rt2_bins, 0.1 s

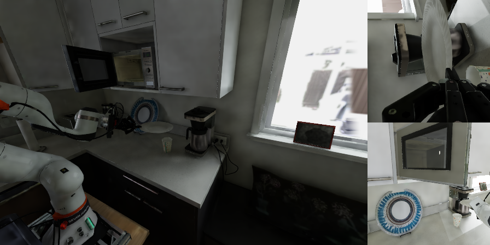R 443 -27 299, 64 -71 -30, -18 23 -96, 1. Camera -152 -677 648, 82 44 -36, 47 -89 -2

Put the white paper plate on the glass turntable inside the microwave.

0 123 142 145 127 127 135 255
